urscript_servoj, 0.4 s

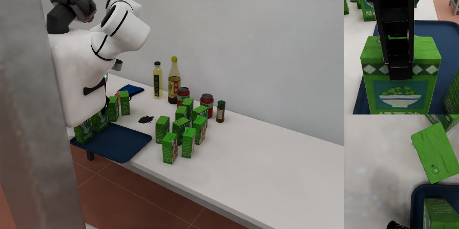R joints 118 117 -10 47 151 -44 -123, 243 116 106, -8 12 -99, 0 -99 -12, 35. L joints -20 -87 157 51 31 49 -45, 196 149 15, 0 -72 -69, -100 1 0, 0. Camera -659 -744 788, 75 42 -51, 49 -87 0
servoj([2.0678, 2.0366, -0.1736, 0.8196, 2.6419, -0.7687, -2.1430]) # right
rq_move(113) # right
servoj([-0.3574, -1.5243, 2.7320, 0.8864, 0.5449, 0.8529, -0.7794]) # left
rq_move(255) # left

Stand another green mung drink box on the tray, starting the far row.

servoj([2.0636, 2.0488, -0.1736, 0.8060, 2.6433, -0.7685, -2.1406]) # right
rq_move(49) # right
